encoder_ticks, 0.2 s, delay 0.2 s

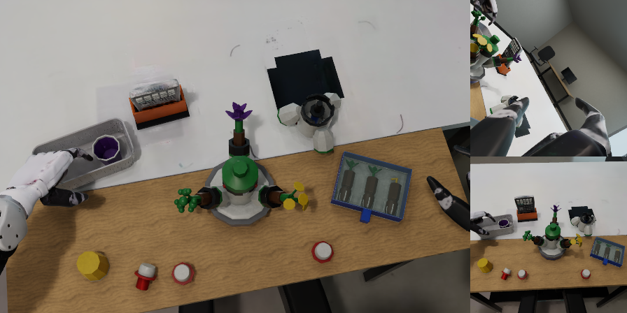R joints -3 -59 23 -22 2 -10 -50, 392 -288 253, 70 72 4, 40 -44 81, 57, tips 1 85 170, 0 157 180, -12 94 122, -29 102 125, -46 105 121. L joints -62 66 -73 4 -23 14 -10, 502 282 118, -6 -44 -89, 98 -20 3, 58, tips -3 95 159, -3 174 161, 11 110 106, 31 106 108, 49 108 108. Camera 181 63 1005, 34 -5 -94, -15 -99 0
2017,1381,2309,1795,2067,1933,1478,57,1,85,170,0,157,180,-12,94,122,-29,102,125,-46,105,121,1340,2798,1220,2095,1791,2205,1936,58,-3,95,159,-3,174,161,11,110,106,31,106,108,49,108,108

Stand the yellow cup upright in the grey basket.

2017,1381,2309,1795,2067,1933,1478,61,1,85,170,0,156,180,-12,94,122,-29,102,125,-46,105,121,1473,2890,1262,2049,1678,2087,1997,63,-3,95,159,-3,174,161,11,110,106,31,106,108,49,108,108
